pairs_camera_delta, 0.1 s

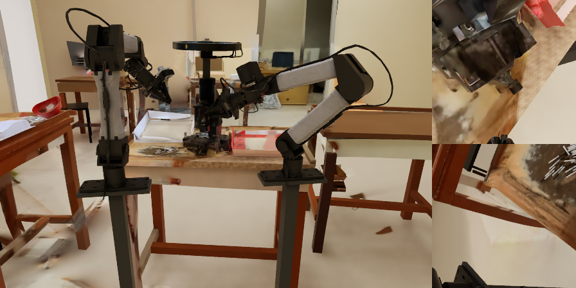R -21 -111 1073, -87 33 37, 49 66 56, 19. L -183 -167 1153, 69 66 29, 52 -18 -84, 3. Camera 413, 0 -95 -31

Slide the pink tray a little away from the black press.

R: position x=+11 y=+7 z=+7 rotation rx=-0.6 ry=+9.6 rz=-8.4 grip=-5 | L: position x=-28 y=+27 z=+16 rotation rx=+1.4 ry=+6.1 rz=+13.5 grip=-3
